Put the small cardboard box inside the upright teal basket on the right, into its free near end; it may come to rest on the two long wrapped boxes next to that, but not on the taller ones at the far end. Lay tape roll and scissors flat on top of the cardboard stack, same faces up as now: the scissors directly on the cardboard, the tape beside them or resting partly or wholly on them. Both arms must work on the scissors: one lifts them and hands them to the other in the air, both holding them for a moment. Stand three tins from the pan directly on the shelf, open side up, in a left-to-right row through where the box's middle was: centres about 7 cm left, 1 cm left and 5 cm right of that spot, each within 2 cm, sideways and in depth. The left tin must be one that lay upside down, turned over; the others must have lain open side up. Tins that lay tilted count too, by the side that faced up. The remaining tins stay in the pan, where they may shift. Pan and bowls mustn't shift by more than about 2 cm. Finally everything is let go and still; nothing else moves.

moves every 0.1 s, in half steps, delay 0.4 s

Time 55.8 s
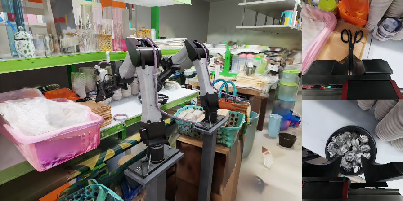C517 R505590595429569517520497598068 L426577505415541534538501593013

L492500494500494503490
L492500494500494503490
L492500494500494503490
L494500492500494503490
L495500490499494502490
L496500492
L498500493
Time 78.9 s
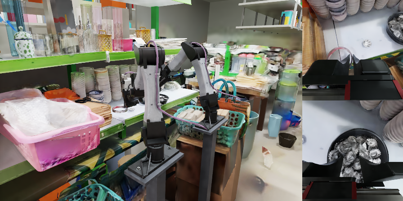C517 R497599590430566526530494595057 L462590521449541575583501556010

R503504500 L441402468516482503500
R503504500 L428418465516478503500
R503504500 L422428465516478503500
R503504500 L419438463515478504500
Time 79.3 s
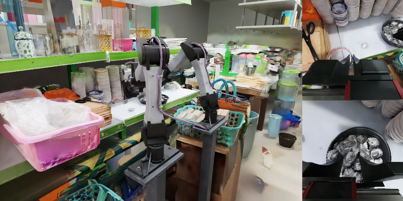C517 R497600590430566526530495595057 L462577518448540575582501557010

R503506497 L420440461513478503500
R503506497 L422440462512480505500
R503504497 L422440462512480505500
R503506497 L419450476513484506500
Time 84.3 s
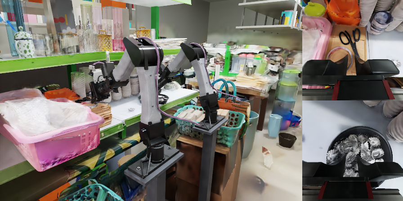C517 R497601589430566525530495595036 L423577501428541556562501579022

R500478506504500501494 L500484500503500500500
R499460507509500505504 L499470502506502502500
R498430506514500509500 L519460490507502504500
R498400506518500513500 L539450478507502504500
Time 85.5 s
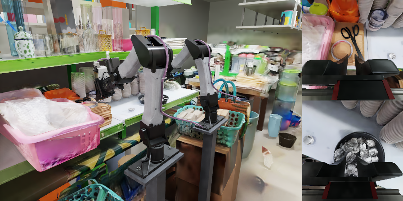C517 R498590585425561527529494595034 L432571494429542556563502578022

R517442446485500521500 L535428514523500485500
R512440442485500524500 L529420525527500484500
R513440435482500527500 L532432522524500475500
R512434427481500531500 L536438523522500468500
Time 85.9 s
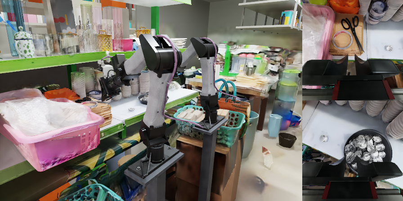C517 R502585576421557522530504595034 L441570487432551553562501579022

R504422427482500537500 L533434526526500467500
R498422425479498537500 L531436529525500464500
R497432429477498533500 L526444528523500467500
R494432427474498533500 L525448529523498464500
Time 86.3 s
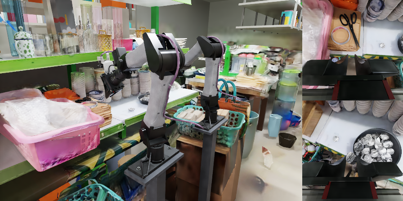C517 R504579566415550517528515595034 L446565487438557553560491579022

R494430424476498535500 L528452526521498460500
R493436428476498532500 L525454526518498463500
R492434425473498532500 L526448528520498461500
R494434424472498534500 L529446527519498459500
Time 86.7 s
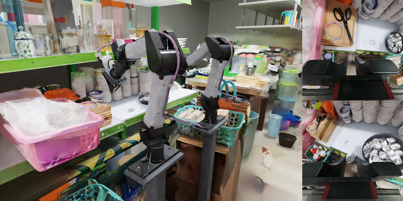C517 R504569556407535514524526593034 L452560488448564557558477578022

R496442434473500529500 L526450525520498464500
R496440434473500529500 L528448526520498461500
R496440434470502532500 L533448523518498457500
R498446446474504528500 L527452523518498463500
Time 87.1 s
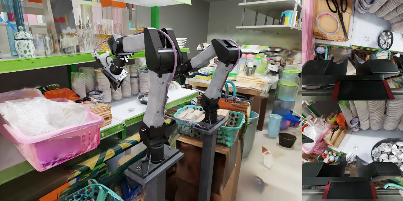C517 R503559547402519512518537591034 L456556490461571558551464578022

R499446449471506528500 L529450525518498463500
R497442448471506531500 L532448522518500460500
R498444453475506529500 L527450520517500462500
R501440456474508531500 L529448522518498460500
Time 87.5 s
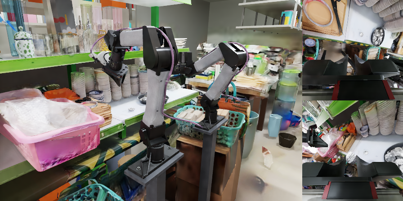C517 R501550535400502507508548588034 L461551491474575561542452577022

R499438455472510534500 L533448523516498459500
R501442462474510531500 L530450520515498463500
R501440464473510532500 L533448520515500460500
R501436462473512535500 L533446520516500456500
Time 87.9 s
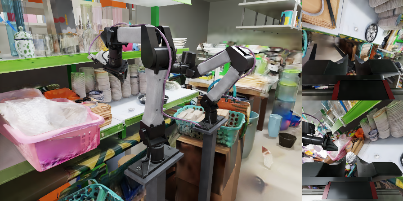C517 R500542525401488506498557582034 L465547493488576563532442575022

R503442466476510532500 L529450519515500460500
R502440470473514532500 L530448517515498460500
R499440467472514534500 L533446517515498458500
R499446470474514531500 L531448516514498459500
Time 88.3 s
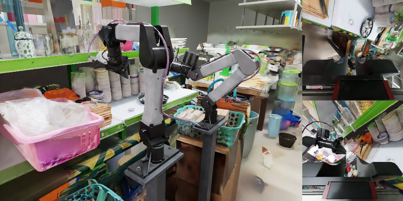C517 R499533515404474506487564576034 L470543494502575566520435573022

R501462498480516520500 L535444517515500455500
R504474519488516511500 L538440517514500449500
R506478521494514508500 L543436518515500442500
R508478512496508507500 L543438518515500442500
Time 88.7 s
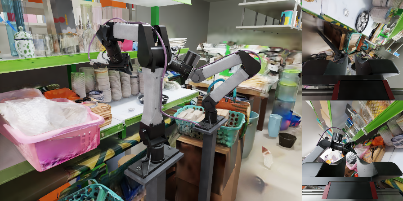C517 R498524504409458507474567569034 L474538496515571569507430571022

R508478509498506506500 L535448514512500455500
R508478506499504507500 L531454510510500461500
R508478506499504507500 L530462507508502465500
R508478506499504507500 L529466506507502467500
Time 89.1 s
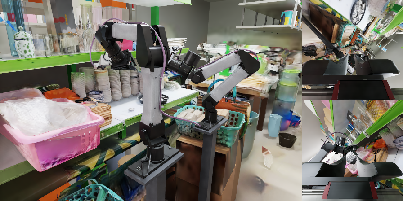C517 R497522504412455513474570567034 L480533498530563572490427568022

R509478505499504507500 L529472503505502470500
R509478505499504507500 L528472500505502473500
R509478505499504507500 L528474498505504475500
R508478506499504507500 L520474498504504483500
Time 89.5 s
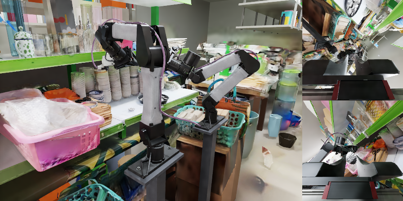C517 R497522504412455513475570567034 L483528499539554575478427564022

R508478506499504507500 L511476499506502490500
R508478506499504507500 L508478499506502492500
R509478505499504507500 L508478499505502494500
R507478504499504507500 L510480498505502494500
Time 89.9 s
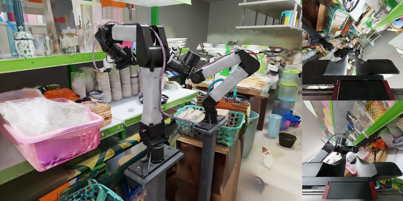C517 R497522504412455513475570567034 L484527500543549575470429564022

R507480504499504507500 L510480498505502494500
R507480504500502506500 L510480498505502494500
R506482502 L510480498505502494500
R506482500 L510482498505502494500
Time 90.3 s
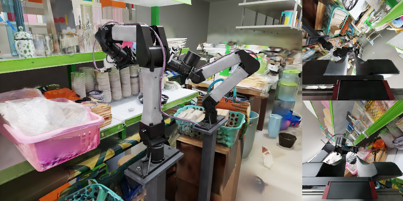C517 R497522505412455514475570567034 L485526500544548576470429563022

R506482500 L510482498504502495500
R506482500 L508484496
R507482501 L508484496
R507482501 L508484496
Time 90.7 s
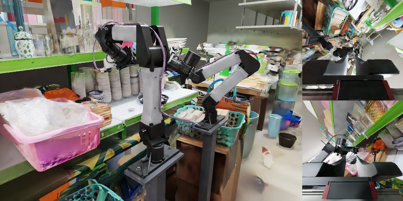C517 R497521505412455515475570567034 L485526500544548576469429563022

R506482500 L508484496
R504484501 L508484496
R504484501 L508484496
R504484501 L507486498
R504484501 L504486498
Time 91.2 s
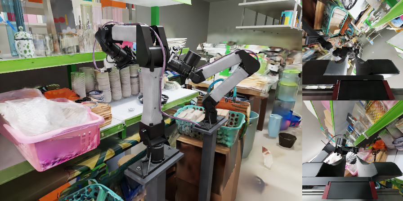C517 R498521505412454515475570567034 L485526501545548576469429563022

R504484501 L504488498
R504484501 L504488498
R504484501 L503488500
R504484501 L503488500
R504484501 L503488500
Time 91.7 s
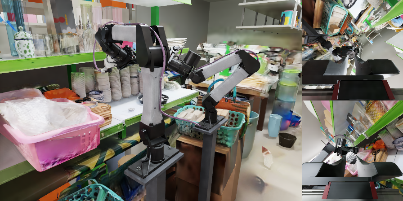C517 R498521505412454515475570567034 L485525500546547576468429563022

R504484498 L503490500
R504488498 L503488500
R503492500 L503490500
R502496501 L503490500
R500496500 L504492498
L504490498
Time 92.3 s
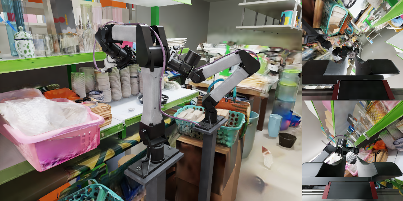C517 R498520505413453515474569567034 L485525500546547576468429563022

L504492498504500501540
R500496503 L503492500504500501540
R500496503 L503494500502502501531
L501498498500502500509
L500498500502502501505
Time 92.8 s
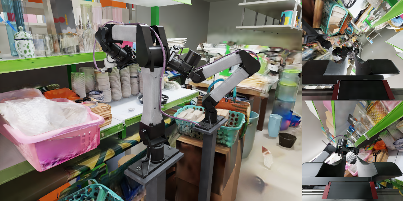C517 R498519505413453515474569567034 L485525500546546576468429563030

hold
hold
hold
L509500508502500504500
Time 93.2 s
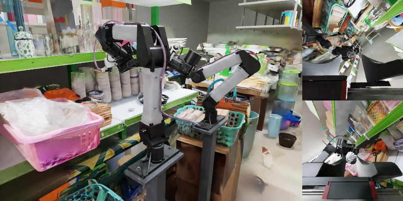C517 R498519505413453514474569567034 L486524500546546576467429563070

L521500512503498505500
L538502517
L548512514494494498500
L533520510488492495500
L524526512487490494500
L520526514488490495500
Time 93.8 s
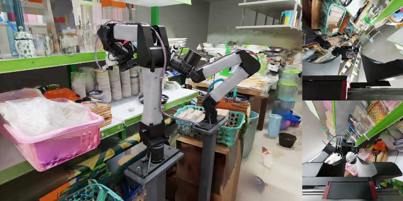C517 R498519505413453514474569567034 L488522502546544577471425559070

L521524512488490495500
L518522510490492497500
L514522509490492497500
L511524509491492498500
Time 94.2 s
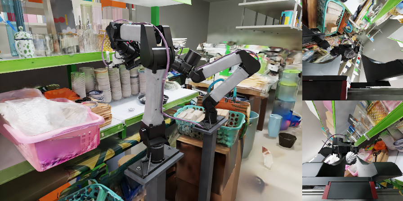C517 R498519505413453514474569567034 L495521504546543578472424559070

L511524509491492498500
L511522509491492498500
L506522505491492498500
L503524503491494498500
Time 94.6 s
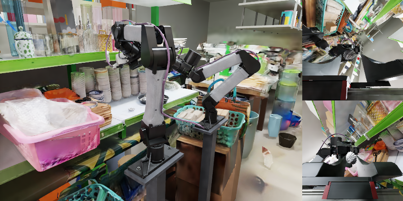C517 R498519505413453514474569567034 L499521505546543578471425559070

L500524500493496496500
L500524500493498496500
L500522500493498496500
L500522500494498498500
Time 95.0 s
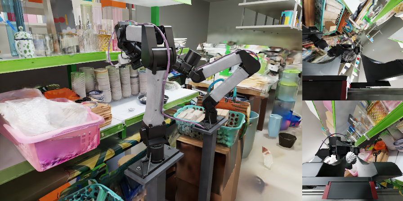C517 R498519505413453514474569567034 L501521507546544578470426560070

L500522500494498498500
L500522500493498496500
L500522500493498496500
L500520500494498498500
L500522500494498498500
L500522500493498496500
L500522500494498498500
L500522500494498498500
L500522500493498496500
L500522500493498496500
L500522500494498498500
L500522500494498498500
L500522500493498496500
L500522500493498496500
L500520500494498498500
L500522500494498498500
L500522500493498496500
L500522500493498496500
L500520500494498498500
L500520500494498498500
L500522500493498496500
L500522500494498498500
L500522500494498498500
L500522500493498496500
L500528500490496497500
L498534499488496495500
L498538499488496495500
L498536499488496495500
L498532499490496497500
L500518500494496498500
L499508502497498500500
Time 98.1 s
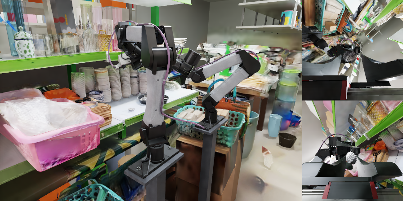C517 R498519505413453514474569567033 L501522507546544577469426560070

L500508500
L500508500
L500508500
L499508502
L499508502
L500508500
L500508500
L499508502
L499508502
L499508502
L499508502
L499508502
L499508502
L497508500
L497508500
L498506499
L500506500
L500506500
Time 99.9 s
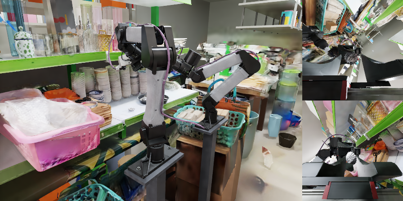C517 R498519505413453514474569567033 L501523506546545577469427561070

L500506500
L498506499
L498506499
L498506499
L498506499
L498506499
L500506500
L500504500
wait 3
L500502500498500499494
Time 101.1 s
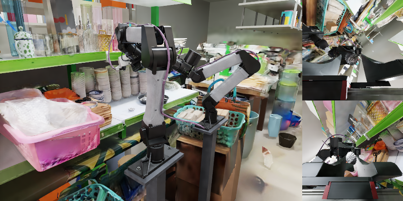C517 R498519505413453514474569567033 L501523507545545577469428561070

L500500500500500500494
L500500500500500500488
L500500500500500500488
L500500500500500500488
L500500500500500500488
L500500500500500500488
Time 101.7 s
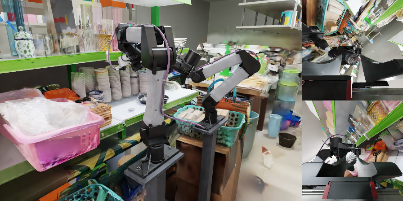C517 R498519505413453514474569567033 L501524507545546577468428562063

L501500498500500500488
L501502498500500500488
L501502498500502500494
L501502498500502500494
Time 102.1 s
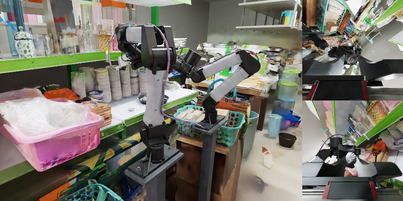C517 R498519505413453514474569567033 L501524507545546577468428561045

L501502498500502500494
L501502498500502500504
hold
hold
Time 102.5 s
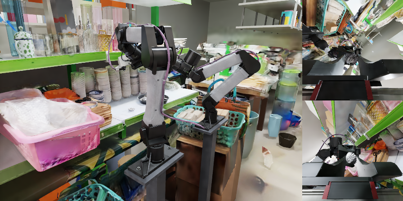C517 R498519505413453514474569567033 L501524507545546577468428561043

R500500500499502502530
R500500500499502502530
R500502503500502500519
R498506499
R497506497
R498506499
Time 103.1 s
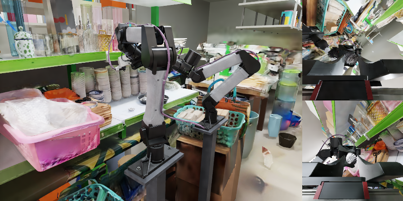C517 R498519505413452515473569567052 L501524507545546577468428562043

R516502503 L491500495
R533500507503498500500 L482500493
R550506524504498495500 L471506494502502507500
R556524537506496487500 L457510498504502517500
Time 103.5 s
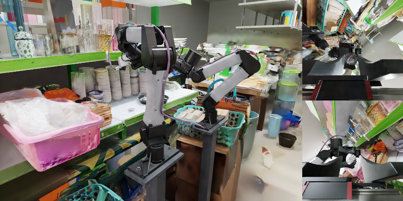C517 R498518505414452516474569567062 L501524506545546577469428562043

R539536525504492483500 L461508503506502518500
R519550524509486474500 L471512512509504529500
R506564534513486463500 L481516516512508539500
R497564531510486464500 L484516515510506537500
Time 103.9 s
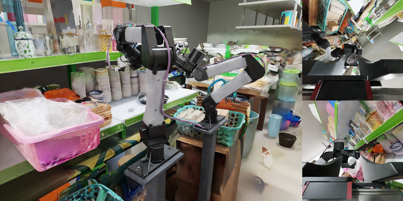C517 R505515510415451519476568569062 L500525505546547575469429563043

R499558526513484463500 L479526519509504542500
R504552529515486463500 L480534520508506543500
R504548529516488466500 L483536517505504541500
R506550534518488466500 L481542516503504542500
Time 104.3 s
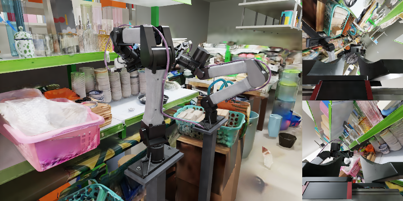C517 R511520520411459521487566573062 L496530504543550575479425563043

R509554539520490464500 L480548514503504542500
R509548539520492467500 L481544513502502538500
R510548540523492467500 L480542512502502541500
R512548547524492465500 L480538512505504544500
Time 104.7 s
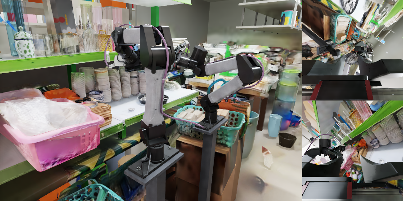C517 R511527528405474519497565576062 L495533506537554575496420560043

R511542546525494471500 L481532510505504541500
R513544550527494471500 L482530509505502541500
R513546556529494469500 L482528509507502545500
R513540556527496471500 L482526506506502542500
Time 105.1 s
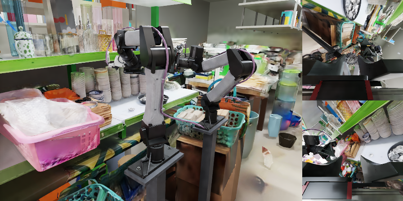C517 R513536538402493518510562578062 L494540507530559575512420558043

R513540558530496471500 L479524506506502542500
R515540563531498469500 L478526508507502545500
R514538561529498472500 L481524507506502542500
R516544568530500471500 L479526506505502544500
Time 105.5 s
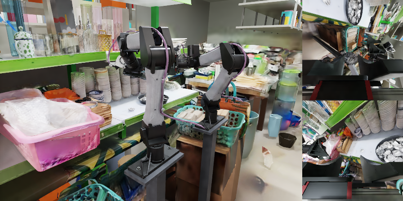C517 R515544548402510519521556580062 L492546508522562576529422556043

R518548575528500466500 L475528508505502546500
R517546570526502469500 L476524506506502542500
R519546571527502468500 L476524506505502544500
R520550572524502465500 L476524506507502545500
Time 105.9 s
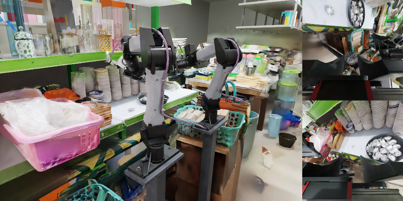C517 R517551556405524520529544585062 L491551510513563577545427552043

R518546568522502468500 L478520508506500542500
R520552572521502466500 L476522506505500544500
R522554573521502463500 L474524506507500545500
R518550565517500467500 L475520505505500541500
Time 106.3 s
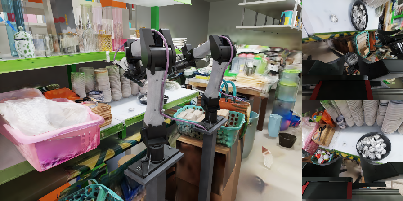C517 R519557567410537524536531588062 L490557511505562578560435548043

R515554565516500466500 L475522505503500542500
R511556567517500465500 L474522509505500544500
R509554563514500468500 L476524506505500541500
R501558561512500471500 L471532507502500541500
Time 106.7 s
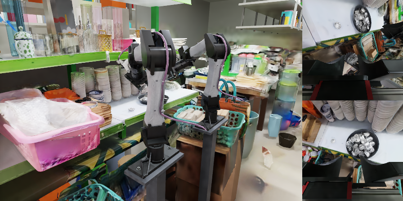C517 R521564578418549529542516590062 L488562512497560580573446543043

R488558561511498475500 L468538510502500544500
R484554552508498481500 L471536512500500540500
R473554550504498485500 L467552514498500543500
R465554551501498490500 L461560522500500547500
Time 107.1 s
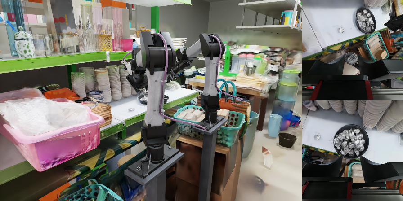C517 R524571589428559536545501589062 L486567513489556582583459539043

R466542537500498494500 L466550513496498539500
R468544528 L457554516496498536500
R463542529 L446548530500498537500
R459540530 L442554532500496534500
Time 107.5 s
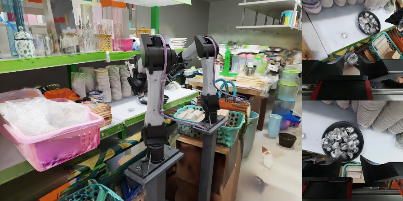C517 R521579599434564539546493589062 L483572517482549585591475534043

R474542509492498501500 L437558534498496527500
R490536494489500501500 L431546544502496520500
R496528489489500501500 L428536554503498515500
R496526489492498501500 L447512550504498511500
